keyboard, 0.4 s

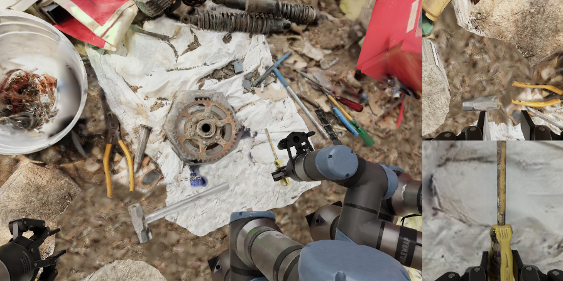R 398 874 12, 2 100 -5, 94 0 35, 28. L -194 651 -136, 25 96 9, -27 -2 96, 42. Camera 899, 19 98 12, 98 -19 0

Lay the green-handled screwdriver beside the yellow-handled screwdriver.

R> d1 r14 w1 z13
